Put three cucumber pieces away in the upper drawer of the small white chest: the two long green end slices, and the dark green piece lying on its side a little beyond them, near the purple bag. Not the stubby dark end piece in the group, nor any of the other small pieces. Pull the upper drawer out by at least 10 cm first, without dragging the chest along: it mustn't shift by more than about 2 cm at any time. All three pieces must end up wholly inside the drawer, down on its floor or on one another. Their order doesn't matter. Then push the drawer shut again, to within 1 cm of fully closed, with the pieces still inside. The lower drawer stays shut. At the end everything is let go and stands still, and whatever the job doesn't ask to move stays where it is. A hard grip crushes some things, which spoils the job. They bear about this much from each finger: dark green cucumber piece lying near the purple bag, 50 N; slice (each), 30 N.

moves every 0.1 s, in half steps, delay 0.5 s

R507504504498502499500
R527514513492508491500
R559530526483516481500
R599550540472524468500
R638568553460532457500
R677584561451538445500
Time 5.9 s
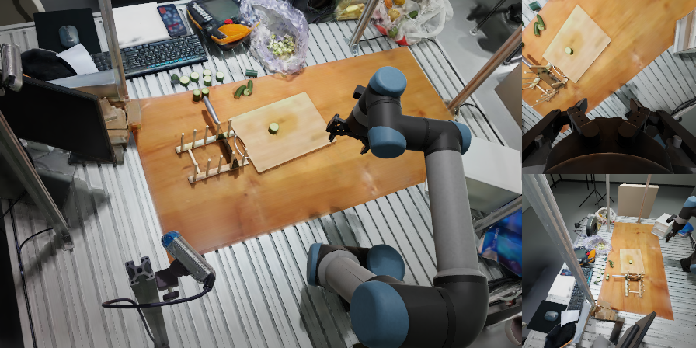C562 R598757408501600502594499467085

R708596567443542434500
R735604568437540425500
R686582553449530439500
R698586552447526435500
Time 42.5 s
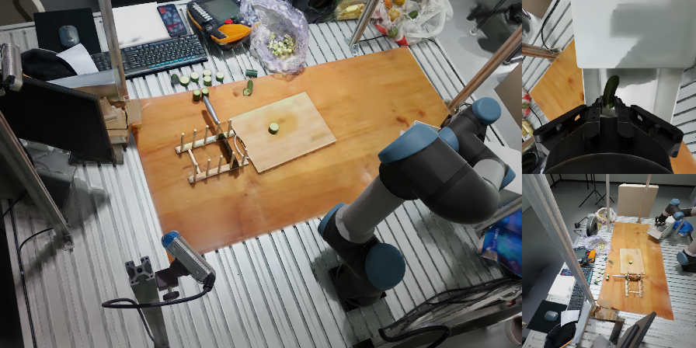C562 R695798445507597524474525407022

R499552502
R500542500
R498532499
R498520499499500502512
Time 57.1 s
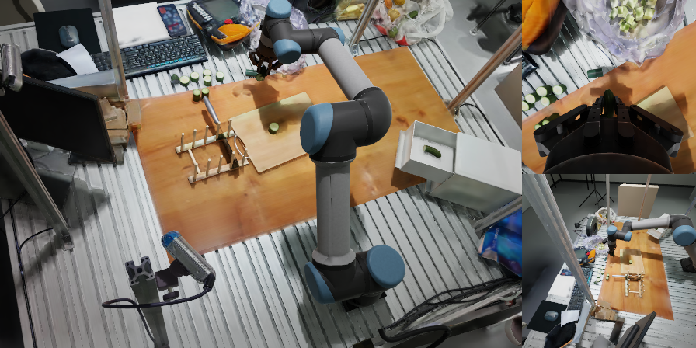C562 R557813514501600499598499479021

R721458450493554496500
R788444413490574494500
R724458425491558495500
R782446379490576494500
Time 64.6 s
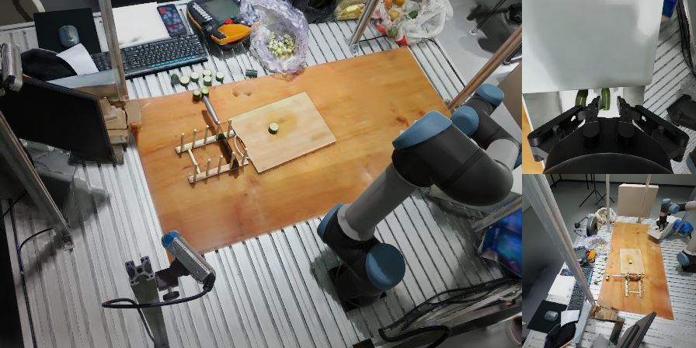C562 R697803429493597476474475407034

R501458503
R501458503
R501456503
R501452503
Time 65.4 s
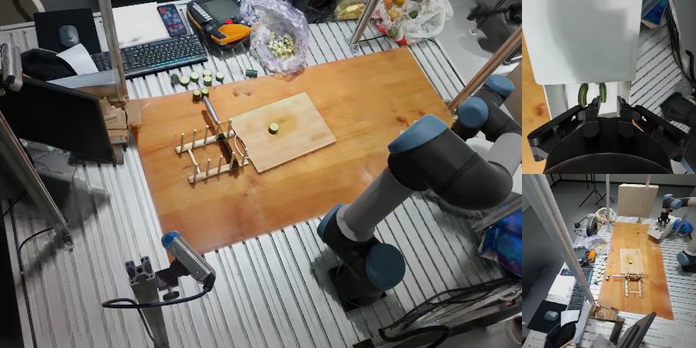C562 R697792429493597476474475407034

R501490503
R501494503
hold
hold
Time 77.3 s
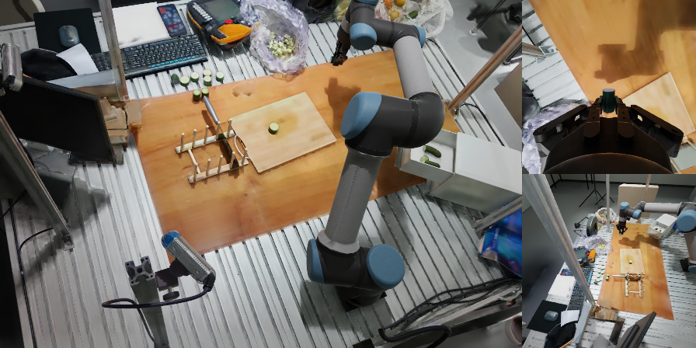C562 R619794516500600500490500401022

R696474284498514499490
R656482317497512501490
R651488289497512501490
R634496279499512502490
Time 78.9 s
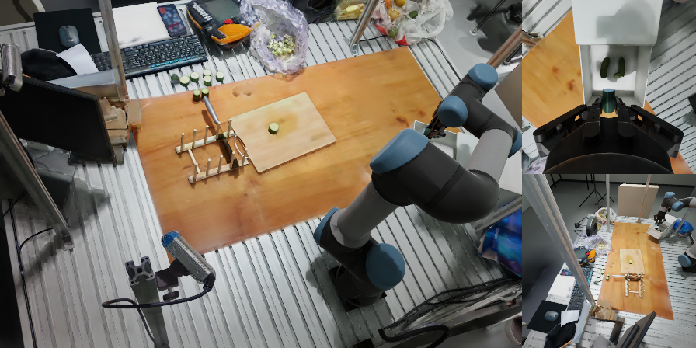C562 R682785443500600500473500404022

R499506497
hold
hold
hold
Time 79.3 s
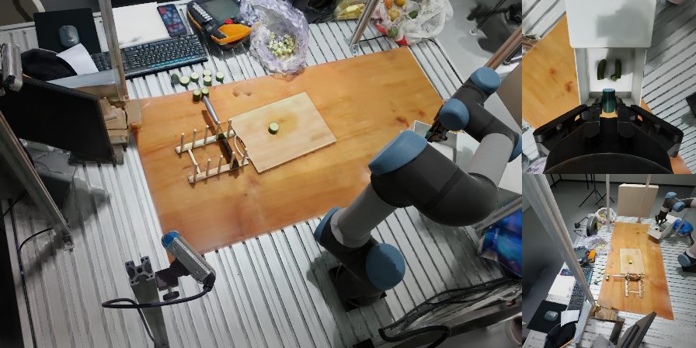C562 R683785441500600500473500404022

hold
hold
R501512503
R501524503
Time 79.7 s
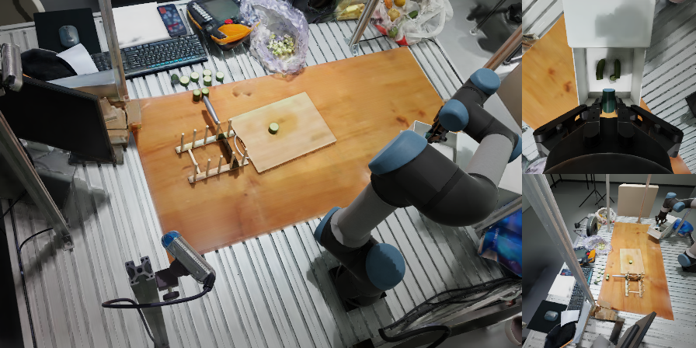C562 R682786441499600500473500404022

R499534502
R500542500
R498546499
R498538499
R498538499
R500540500
R499544502
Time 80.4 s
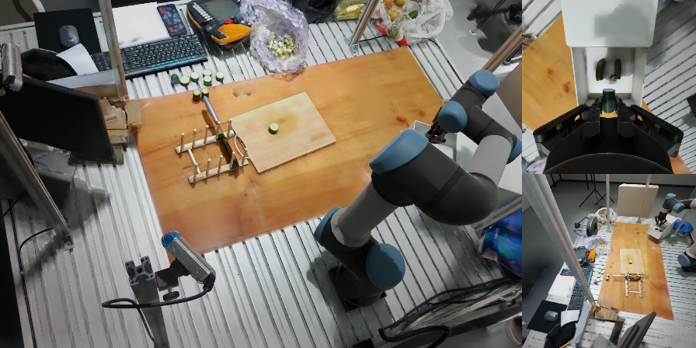C562 R683790441500600500473500404022

R499546502
R500548500
R500550500
R498550499
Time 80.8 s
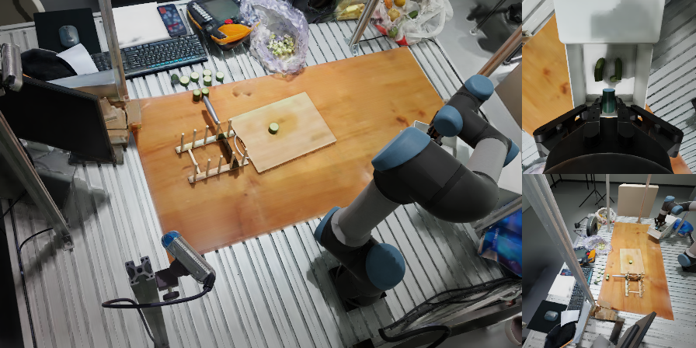C562 R683794441500600500473500404022

R498540499
R498540499
R500540500
R500544500
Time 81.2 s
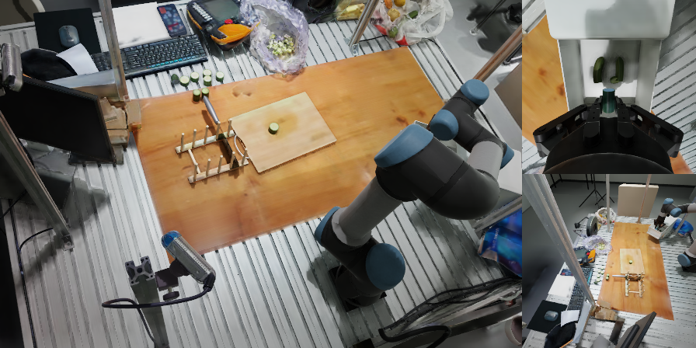C562 R683799441500600500473500404022

R499544502
R500534500
R500524500
R498514499500500500514
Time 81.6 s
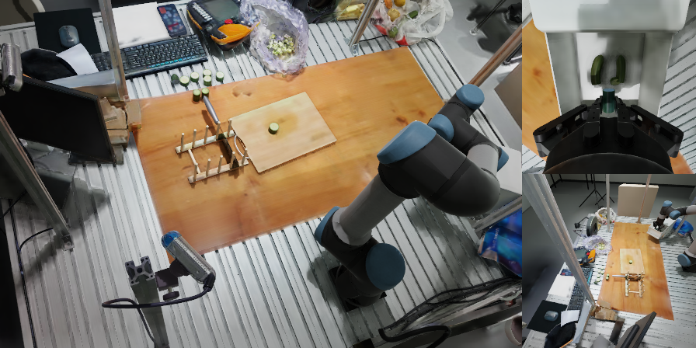C562 R683805441500600500473500404022

R498508499500500500512
R498504499500500500512
R500502500500500500512
hold
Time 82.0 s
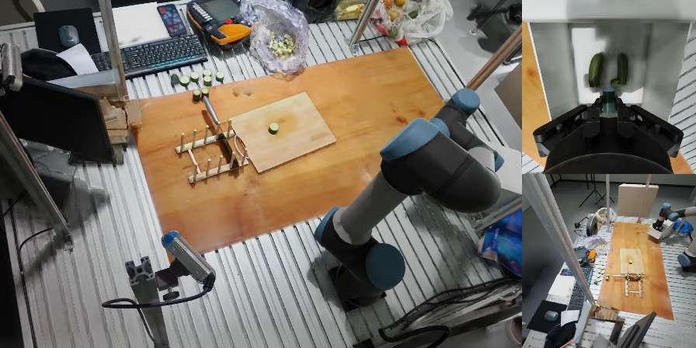C562 R683809441500600500473500404022

hold
hold
hold
hold
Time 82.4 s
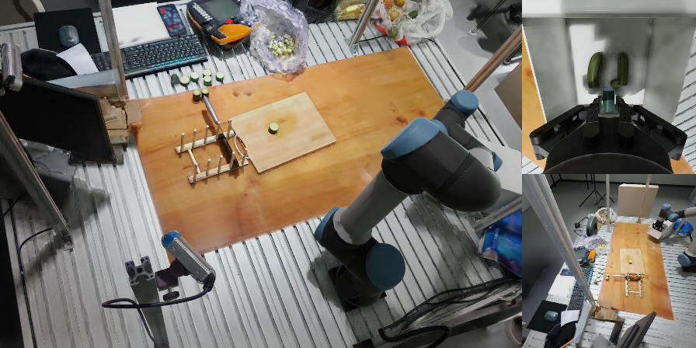C562 R683810441500600500473500404035

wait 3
R499488502
R499476502
R499464502
R499454502
R499450502
R499446502
R501446503
R501444503
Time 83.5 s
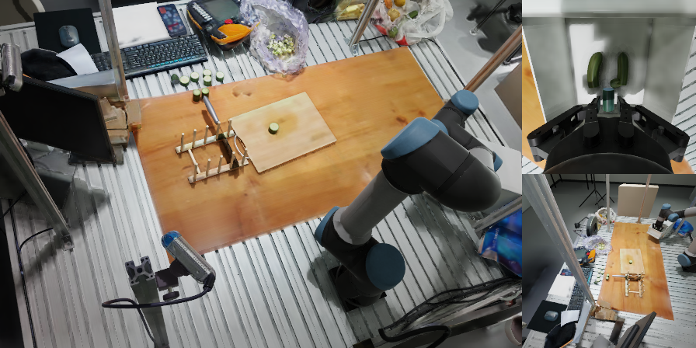C562 R682809441499600500473500404034

R501444503
R501444503
R499444502
R499444502
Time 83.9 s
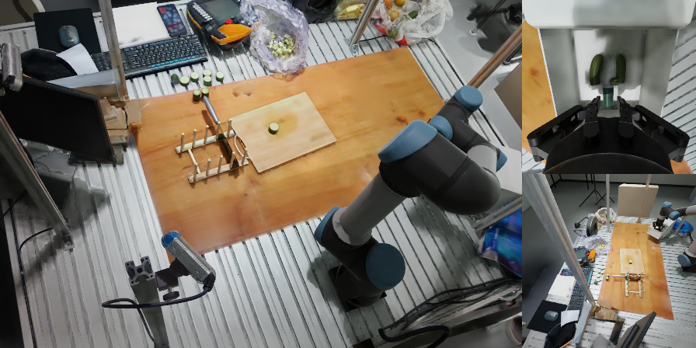C562 R682804441499600500473499404034

R499454502
R499454502
R499454502
R499450502
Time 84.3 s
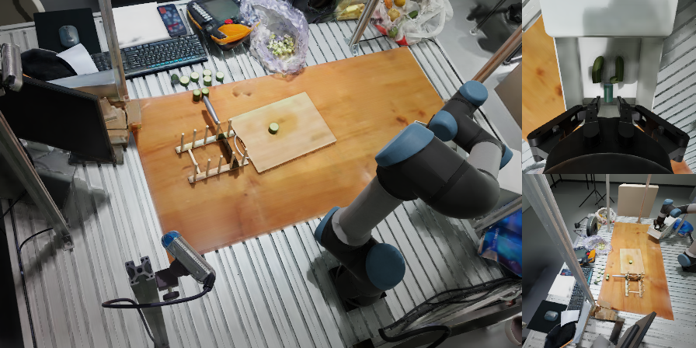C562 R683798441499600500473499404034

R499452502
R501462503
R501472503
R499482502
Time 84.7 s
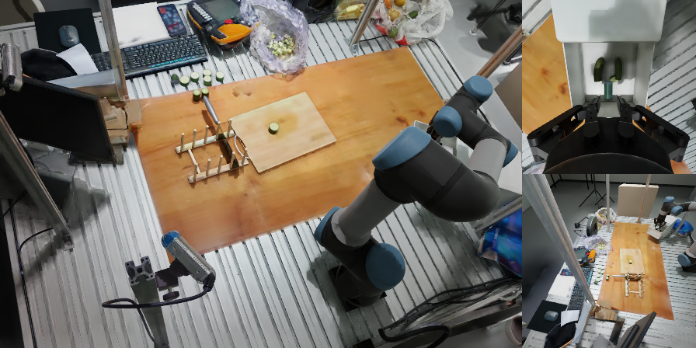C562 R682793441499600500473499404034

R499488502
R500490500
R499492502
R499494502
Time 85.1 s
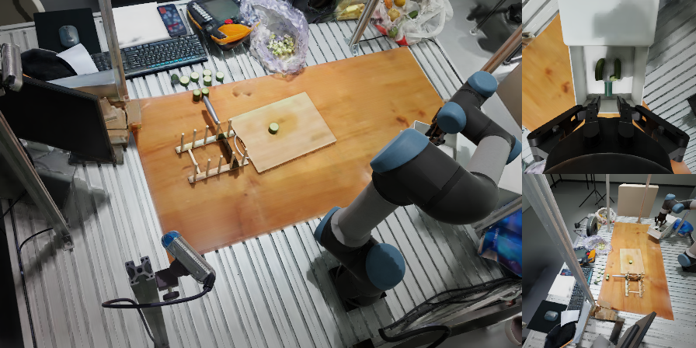C562 R683788441499600500473499404034

hold
hold
hold
hold
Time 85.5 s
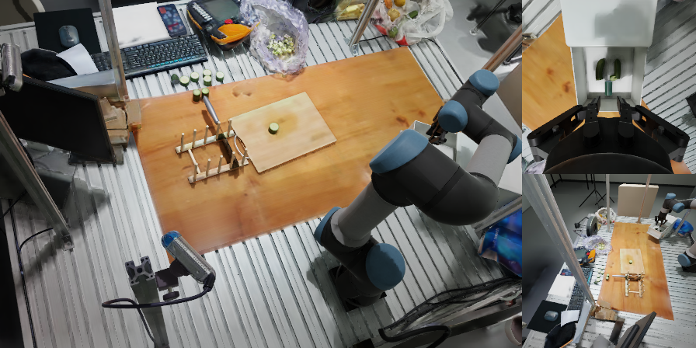C562 R683787441499600500473500404034

hold
R489504503498500496500
R478504506497500494500
R468504507496500491500
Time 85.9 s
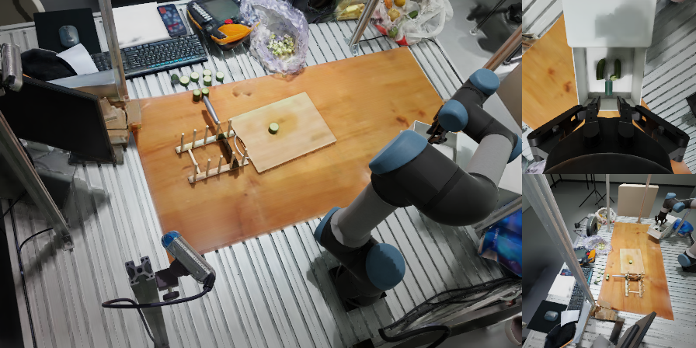C562 R682787441500600500473500404034

R460506510497500489500
R456506509497500489500
R461506508497500489500
R460508510497500489500
R458510509496500486500
R458512509496500486500
R456512509496500486500
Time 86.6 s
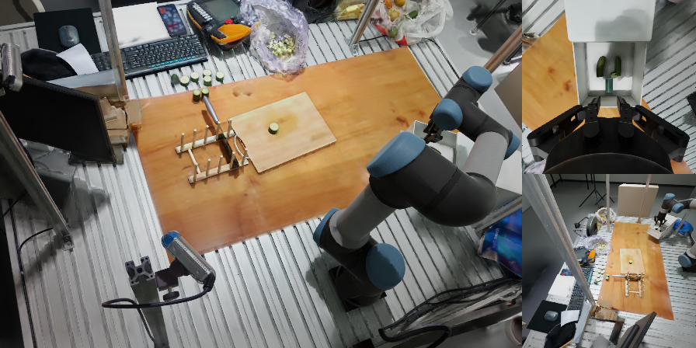C562 R678787442504600499473500404034

R456514509496500486500
R456514509496500486500
R454516508494500485500
R461514508495500488500
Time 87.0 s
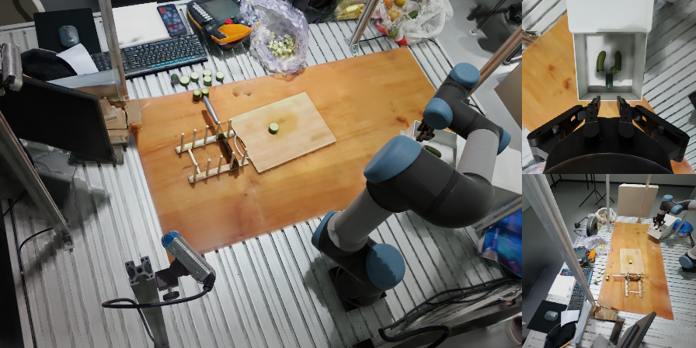C562 R674787444508600498473500404034

R472526505495500488500
R486534501495500488500
R494544499495500488500
R499550497496500486500
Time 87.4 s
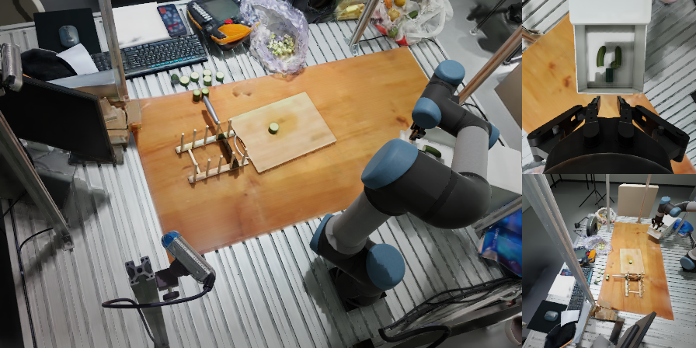C562 R668788445514599496473500404034

R503554495494500485500
R505556496494500485500
R505556496494500485500
R505546496495500488500
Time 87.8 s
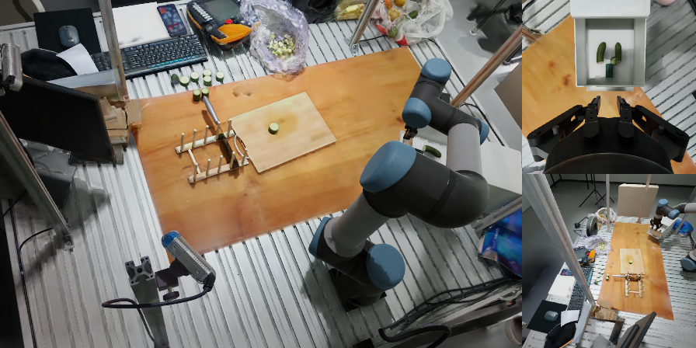C562 R665790446519598495473500404034

R514536492497500494500
R525524489
R535518487
R543514485
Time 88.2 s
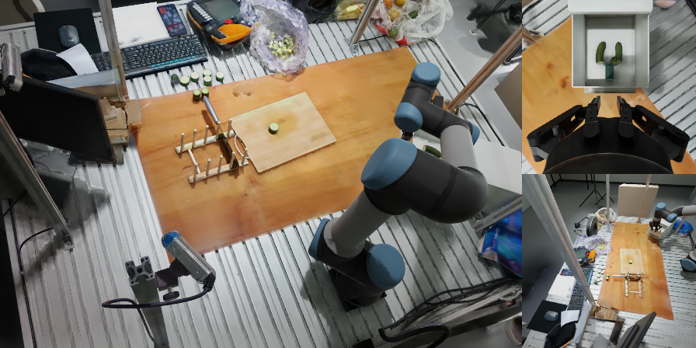C562 R666796446525596493473501404034

R547512483
R549510482
R549510482
R547510483
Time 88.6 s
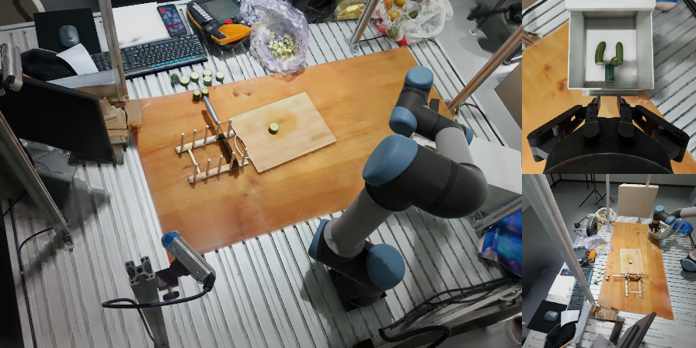C562 R667799445528596493473501404034

R547510483
R547510483
R547508483
R549508482
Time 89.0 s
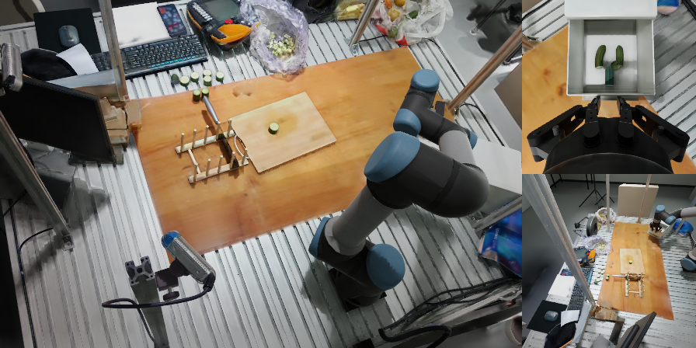C562 R673800444528596493473501404034

R549508482
R549508482
R549508482
R547508483
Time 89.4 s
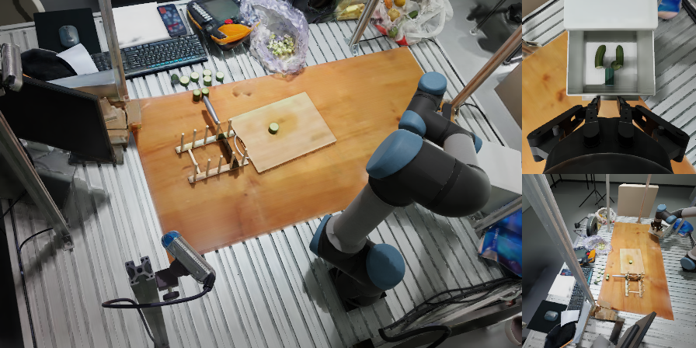C562 R678800443528596493473501404034

R548508484
R548508484
R551506483
R551506483
